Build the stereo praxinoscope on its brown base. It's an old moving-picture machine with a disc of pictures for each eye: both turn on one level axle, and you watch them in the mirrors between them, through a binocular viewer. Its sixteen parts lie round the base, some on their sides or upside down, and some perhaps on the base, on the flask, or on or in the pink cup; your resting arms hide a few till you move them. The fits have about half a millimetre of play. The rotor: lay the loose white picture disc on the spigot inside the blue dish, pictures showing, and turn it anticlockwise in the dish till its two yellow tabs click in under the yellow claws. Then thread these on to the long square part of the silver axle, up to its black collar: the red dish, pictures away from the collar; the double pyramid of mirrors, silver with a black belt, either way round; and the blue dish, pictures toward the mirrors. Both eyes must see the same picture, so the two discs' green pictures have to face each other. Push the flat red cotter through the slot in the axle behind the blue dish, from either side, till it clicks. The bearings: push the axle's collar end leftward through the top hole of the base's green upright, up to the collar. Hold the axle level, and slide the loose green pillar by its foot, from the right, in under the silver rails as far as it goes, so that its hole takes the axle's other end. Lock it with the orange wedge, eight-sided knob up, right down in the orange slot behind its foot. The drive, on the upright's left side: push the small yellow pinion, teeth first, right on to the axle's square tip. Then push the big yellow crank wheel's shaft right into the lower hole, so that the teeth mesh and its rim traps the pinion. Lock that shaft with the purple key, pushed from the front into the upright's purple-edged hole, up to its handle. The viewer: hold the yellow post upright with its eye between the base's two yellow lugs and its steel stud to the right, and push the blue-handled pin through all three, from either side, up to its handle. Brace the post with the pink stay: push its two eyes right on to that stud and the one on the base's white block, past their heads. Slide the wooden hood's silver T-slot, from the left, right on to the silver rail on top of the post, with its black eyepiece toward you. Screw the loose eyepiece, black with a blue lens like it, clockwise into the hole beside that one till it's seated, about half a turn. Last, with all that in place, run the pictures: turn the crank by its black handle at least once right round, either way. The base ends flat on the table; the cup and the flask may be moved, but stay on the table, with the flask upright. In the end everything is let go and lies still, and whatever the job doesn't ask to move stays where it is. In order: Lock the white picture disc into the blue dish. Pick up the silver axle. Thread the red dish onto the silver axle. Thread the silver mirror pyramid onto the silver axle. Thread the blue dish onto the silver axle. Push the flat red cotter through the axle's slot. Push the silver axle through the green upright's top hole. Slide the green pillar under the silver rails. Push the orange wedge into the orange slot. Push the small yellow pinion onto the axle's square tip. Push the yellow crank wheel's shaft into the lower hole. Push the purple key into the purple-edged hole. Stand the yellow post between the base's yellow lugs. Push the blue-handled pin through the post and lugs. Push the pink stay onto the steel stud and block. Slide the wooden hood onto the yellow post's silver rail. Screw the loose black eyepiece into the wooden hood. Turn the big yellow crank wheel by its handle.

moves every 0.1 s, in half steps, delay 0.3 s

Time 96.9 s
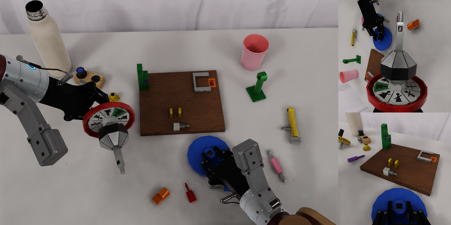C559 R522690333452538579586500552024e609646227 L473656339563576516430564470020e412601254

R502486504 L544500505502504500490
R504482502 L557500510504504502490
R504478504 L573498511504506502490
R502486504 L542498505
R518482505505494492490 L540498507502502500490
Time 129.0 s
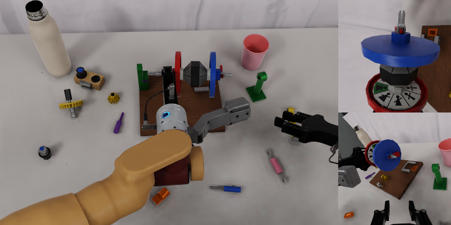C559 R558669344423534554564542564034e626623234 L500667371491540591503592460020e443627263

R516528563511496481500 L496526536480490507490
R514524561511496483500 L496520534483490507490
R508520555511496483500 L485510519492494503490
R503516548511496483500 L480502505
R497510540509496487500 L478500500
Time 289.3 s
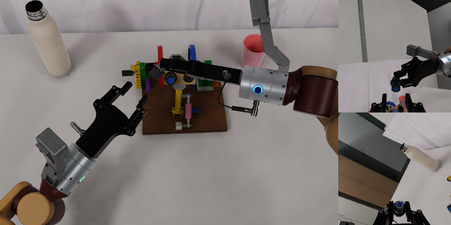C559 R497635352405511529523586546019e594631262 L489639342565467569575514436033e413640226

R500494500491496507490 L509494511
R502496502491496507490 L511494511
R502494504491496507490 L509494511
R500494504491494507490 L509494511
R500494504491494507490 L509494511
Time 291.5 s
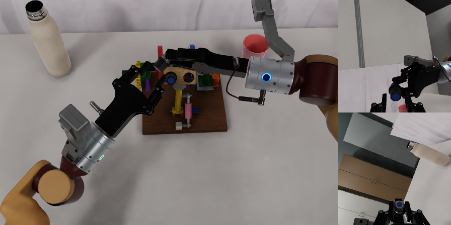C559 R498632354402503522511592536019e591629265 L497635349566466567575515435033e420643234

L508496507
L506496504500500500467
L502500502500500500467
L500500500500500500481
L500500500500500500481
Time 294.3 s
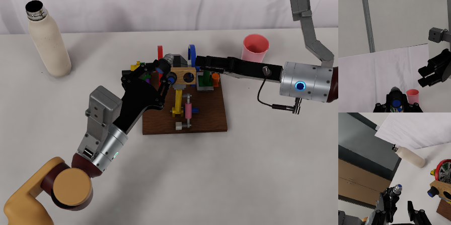C559 R516634350410524535539580545029e608627255 L500638352553491584584518449019e417640234

R545514487507506482500 L522506496489490511490
R545514487507506480500 L520510495489490511490
R559520482508508472500 L520522499483486515490
R553514486505506480500 L524512498487492511490
R551514485505506480500 L520512499487490511490
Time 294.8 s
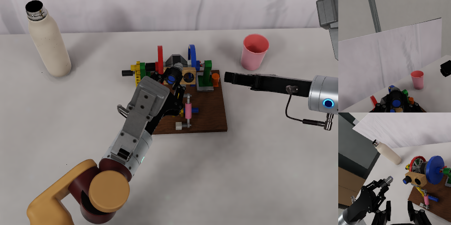C559 R529638345420540544559565548029e619623246 L504644352539513591588525459019e420641237

R563522480508506472500 L520522501481484515490
R553516486507504478500 L522514500485490511490
R551516485505506478500 L516514505485490513490
R561518482506506470500 L513526509481484519490
R545512487503504478500 L516512505487490511490
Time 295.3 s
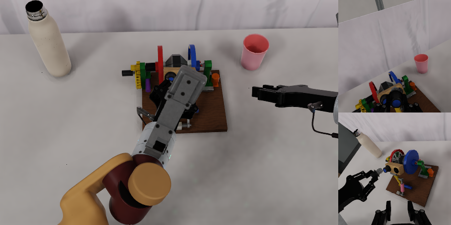C559 R543642341432552551573548548029e626617239 L509649352526530592589530465019e430643244

R539512489503504480500 L512512507485490509490
R543514487506504476500 L505516510483486515490
R539512487503502478500 L511510509487490511490
R531512488501502478500 L503510510485490511490
R529508492503504478500 L501512512483488513490
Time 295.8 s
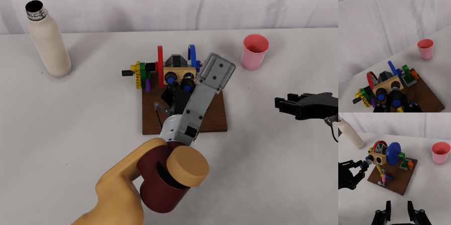C559 R555645338447563557583528547029e631613234 L512654353509547588588538470019e443644250

R524506494503502482500 L503508512487490509490
R518506495501502486500 L501508508490494505490e514476525
R514502499501502486500 L499506510494496504490e492470526
R508500499501500486500 L497500516
R506500498501500484500 L497508512
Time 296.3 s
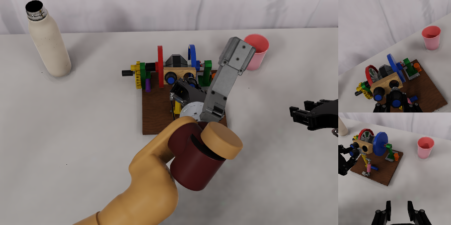C559 R561648336459570559588513546029e632610232 L513658355498559581587541472019e454643254

R506500498503502484500 L497510512
R502500498503502488500 L499508512e483474517
L500504506e483478515
Re502490502 L496496504
Re502490502
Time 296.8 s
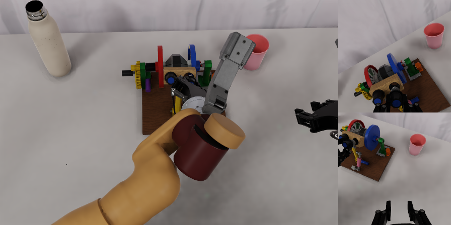C559 R564648335470574560589500545029e632610234 L513659358497559581587542472019e453638258

R506498502
hold
hold
hold
hold
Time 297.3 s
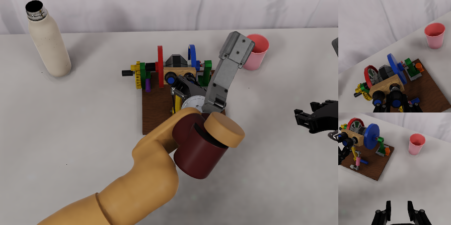C559 R563648335470574560589500545029e632610234 L512659359496558581586543473019e451636260

hold
hold
L500500502500502498490
L498502502
L498502506
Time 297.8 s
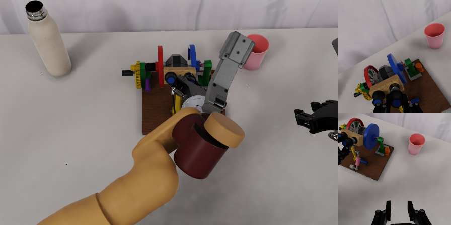C559 R563648335470574560589500545029e632609234 L512659359496558581586543473019e451636260

L502502506e487480511
L499504508e485476515
L495502512
L497506510
L499506510
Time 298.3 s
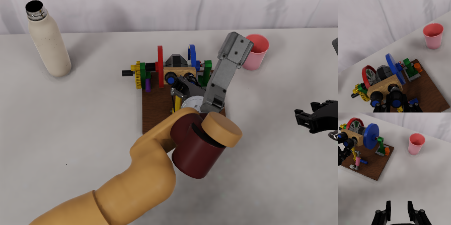C559 R563648335470574560589500545029e632609234 L512660360498558581586542472019e450634261

L499506510
L501506508e493484510
L500504504e493486508
L498500504
hold
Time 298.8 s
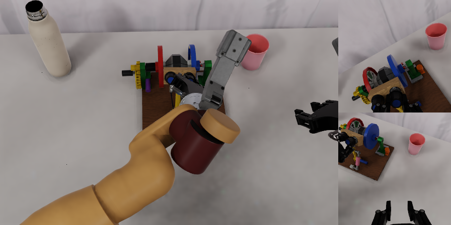C559 R563648335470574560589500545029e632609234 L512661362498558581587542472019e449632262

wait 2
L500502504
L500502504
L500502506498500500490
L500504506
L498504504
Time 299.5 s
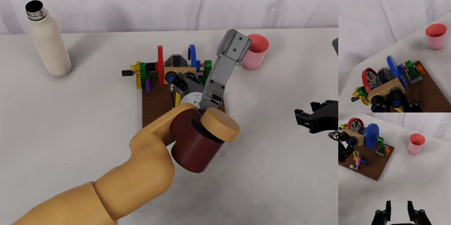C559 R563648335470574560589500545029e632609234 L512661362498558581586542472019e449630263

L496502502e498490504
L496502502e498492504
L496502502
L496504502
L496504502
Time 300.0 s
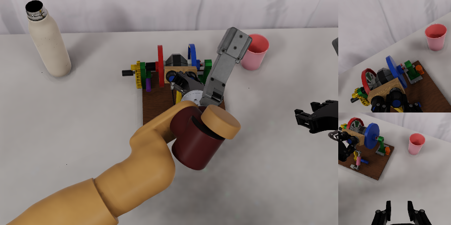C559 R563648335470574560589500545029e632609234 L513661363498559581586542472019e449628264

L496502502
L496502502
L496504502
L496504502
L496502502
L496502502
L496504502
L498502502499510518490
L498502502498524534490
L498502502497530540490
L498502502499530542490
L500502502499530542490
L500500502499530542490e496416526
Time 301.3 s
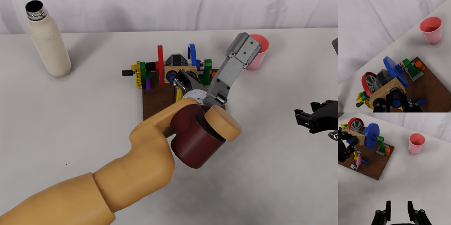C559 R563648335470574560589500545029e632609234 L513661363498559580571557460020e447622267

L500500502499530542490e502410524
L500500502499530542490
L500500502499530542490
L498502502499530542490
L498502502499530542490
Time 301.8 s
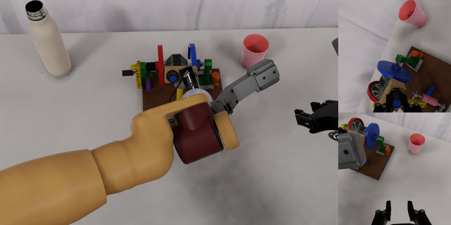C559 R563648335470574560589500545029e632609234 L513662363498559580531577444020e447603272

L500502502499530542490e534424502
L498502502499530540490e538428499
L498500502499530542490
L498502500499530542490
L498502500499530542490
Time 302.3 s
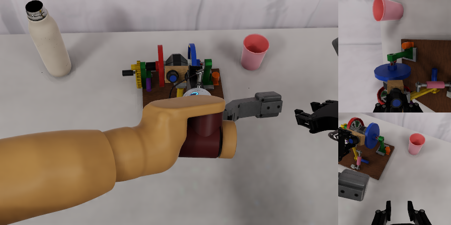C559 R563648335470574560589500545029e632609234 L513662364497559581485579441020e454586273

L498502500497532542490e518476495
L498502500497530542490e512486497
L498502500497528538490
L498502500499530540490
L498502500499530542490
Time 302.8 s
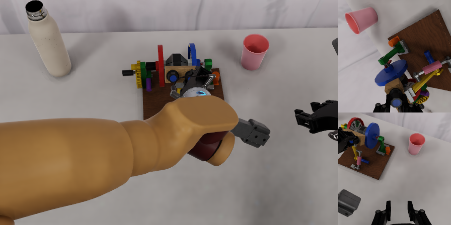C559 R563648335470574560589500545029e632609234 L513662364497559581441564451020e462574272

L498502500499530542490e510494497
L498502502497530542490e500500500
L498504500497528538490
L498504500499528540490
L498504500499528540490
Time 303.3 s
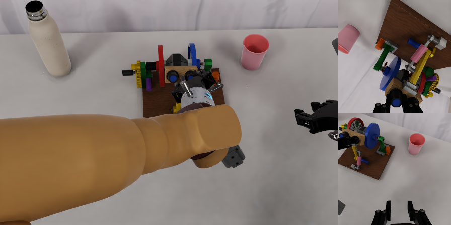C559 R563648335470574560589500545029e632609234 L513662364497559581410534472020e468570270

L498502500497530542490e500502500
L496504500497530542490e492506503
L498504500498526536490
L498504500499528538490
L496504502499530542490
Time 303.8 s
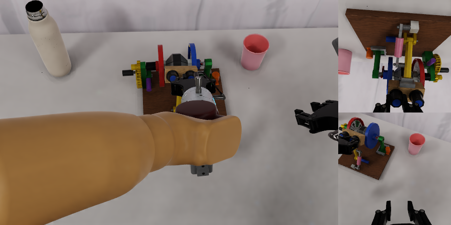C559 R563648335470574560589500545029e632609234 L513662364498559581400497499020e471568269

L496504502497528540490
L498504500497528540490
L496504500499528540490
L496504502499528540490e496508504
L496504502497528540490
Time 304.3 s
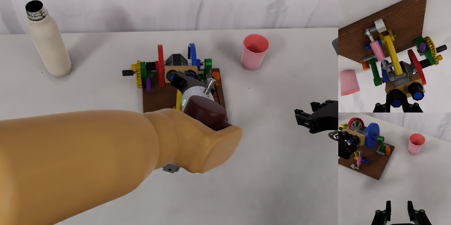C559 R563648335470574560589500545029e632609234 L513662364498559581412461526020e473568269

L498504500497526538490
L496502500499528540490
L496502500499528540490e496506504
L496502502497528540490
L498502502497528538490
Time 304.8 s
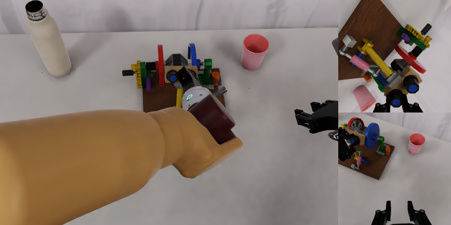C559 R563648335470574560589500545029e632609234 L513662365498559581443433547020e474568269

L496502502499528540490e500506502
L496502500499528540490
L496502500499528540490
L496500502500516524490e496504502
hold
